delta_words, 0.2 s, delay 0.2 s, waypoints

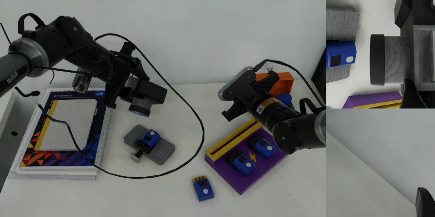R 153 459 497, -31 27 91, 76 -51 41, 14. L -72 431 463, 51 81 30, 31 -50 81, 38. Camera 581, -3 74 67, 100 4 0

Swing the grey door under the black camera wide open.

R left 52 up 6 near 4 tipaway 6 ccw 9 tipright 9 close 6 L left 9 up 29 away 1 tipnear 3 ccw 10 tipright 9 close 16
